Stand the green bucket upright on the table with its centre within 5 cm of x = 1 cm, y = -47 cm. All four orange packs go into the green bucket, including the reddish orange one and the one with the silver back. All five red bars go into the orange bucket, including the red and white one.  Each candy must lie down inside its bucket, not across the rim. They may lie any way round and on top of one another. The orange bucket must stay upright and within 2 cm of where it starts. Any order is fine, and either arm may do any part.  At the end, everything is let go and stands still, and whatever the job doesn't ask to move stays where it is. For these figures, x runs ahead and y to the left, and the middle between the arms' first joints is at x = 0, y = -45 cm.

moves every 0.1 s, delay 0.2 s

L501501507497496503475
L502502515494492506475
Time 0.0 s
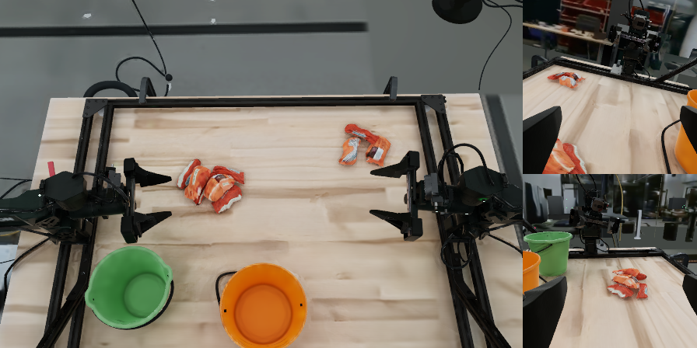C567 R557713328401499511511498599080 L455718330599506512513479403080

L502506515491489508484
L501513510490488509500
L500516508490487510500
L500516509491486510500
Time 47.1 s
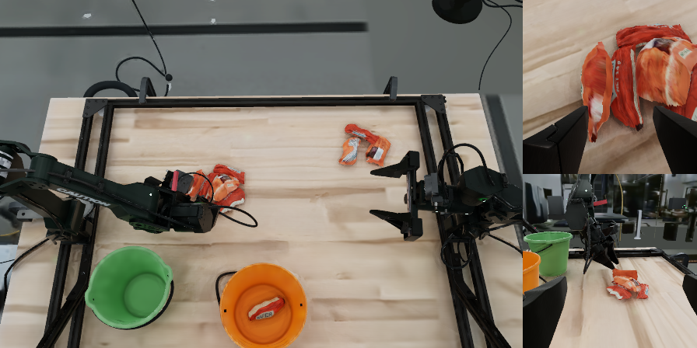C567 R557713328401499511511498599080 L459751344525578557591501459043

hold
L501498506495500502500
L501496513490500504500
L501497512485500507500
L500499507483500508500
L500500505483501508500
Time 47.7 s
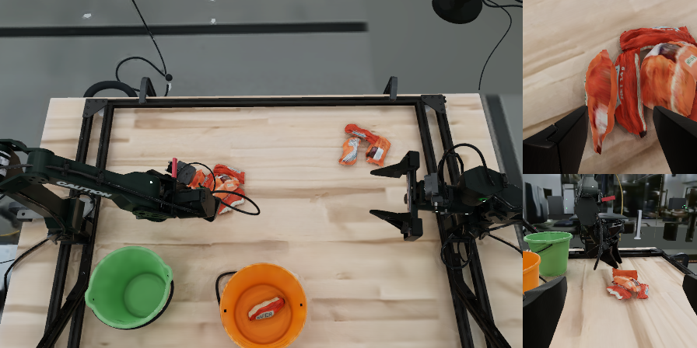C567 R557713328401499511511498599080 L460750348520586548591501459043

L500501505483501508500
L500501505482501508500
L500501505482500508500
L499502505483500508500
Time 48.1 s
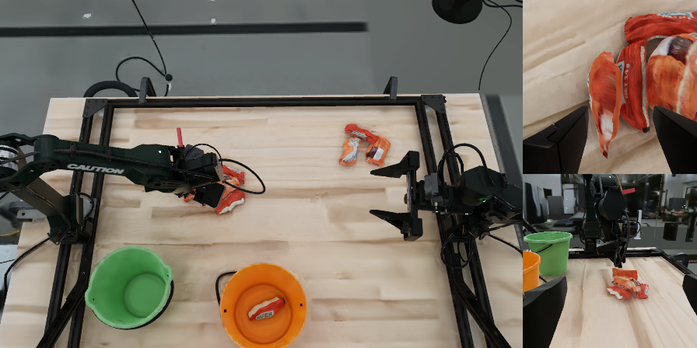C567 R557713328401499511511498599080 L460750349510596525591502459043

L500501505483501508500
L500502505482501508500
L500502505482501508500
L500502505483501508500
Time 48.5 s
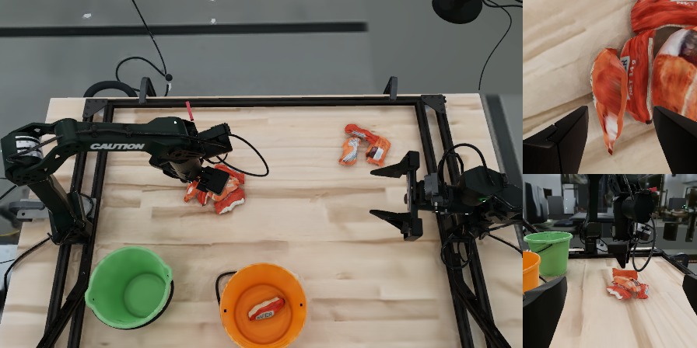C567 R557713328401499511511498599080 L459751351499600501591502458043

L499502505483500508500
L500502504482500508500
L500501504482500508500
L501501505488501506500
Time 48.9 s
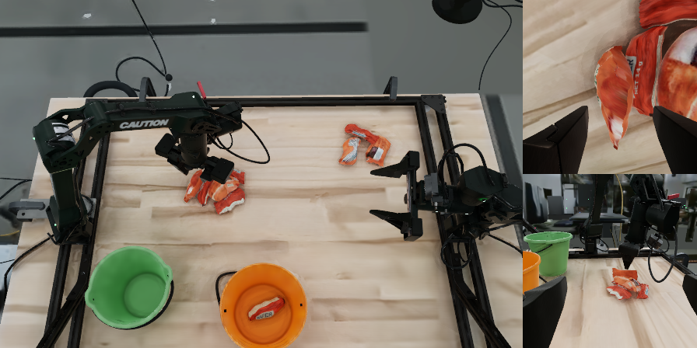C567 R557713328401499511511498599080 L460752354488597477590501457043

L500502505493501504500
L500502504495501503500
L500501504495500502500
L499501504495500502500
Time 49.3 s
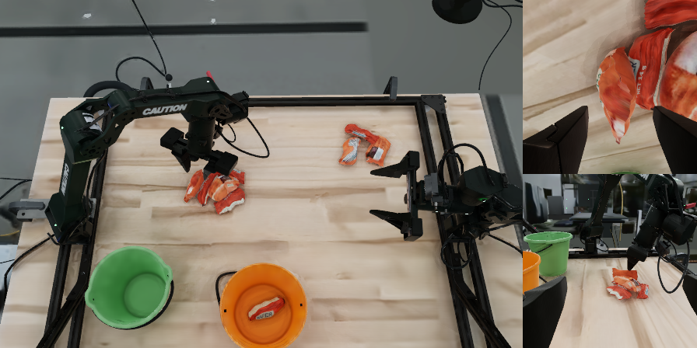C567 R557713328401499511511498599080 L460752356482592465590501456043

L500502504495500502500
L500501503497500502500
hold
hold
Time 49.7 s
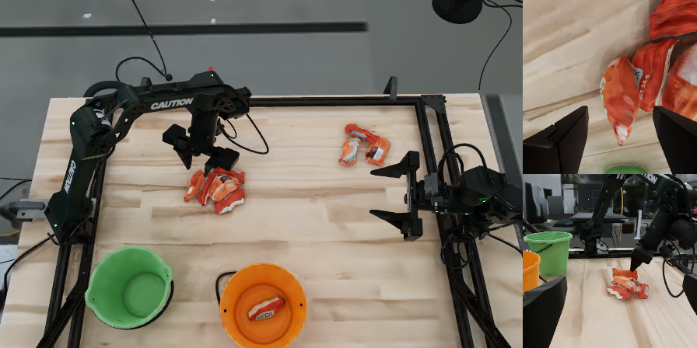C567 R557713328401499511511498599080 L460753357479589459590501456043

hold
hold
L500503499
L500504498
L499505498
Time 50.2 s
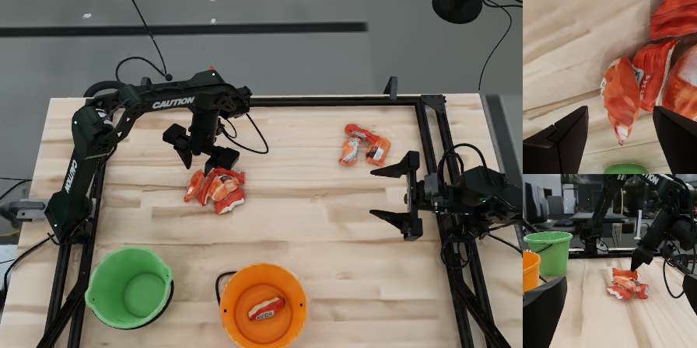C567 R557713328401499511511498599080 L460753357479589459590501456043

L499503499
L499503499
L500504499
L500505499
